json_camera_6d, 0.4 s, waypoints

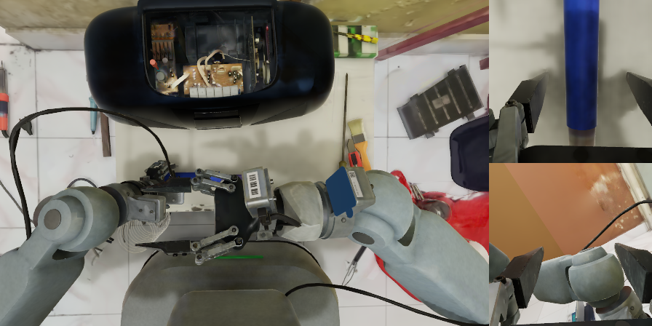R -114 62 298, -99 0 -16, -8 -88 46, 65. L -178 43 664, 22 -13 97, -4 99 15, 70. Camera 874, 5 2 -100
{"right": {"position": [-0.114, 0.062, 0.298], "rotation": [0.145, -0.468, -0.872, -0.077, -0.884, 0.462], "gripper": 0.065}, "left": {"position": [-0.178, 0.043, 0.664], "rotation": [0.975, 0.071, -0.208, -0.041, 0.988, 0.146], "gripper": 0.070}}

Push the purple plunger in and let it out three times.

{"right": {"position": [-0.114, 0.062, 0.299], "rotation": [0.138, -0.471, -0.871, -0.070, -0.882, 0.466], "gripper": 0.066}, "left": {"position": [-0.190, 0.051, 0.599], "rotation": [0.975, 0.072, -0.208, -0.041, 0.988, 0.151], "gripper": 0.070}}
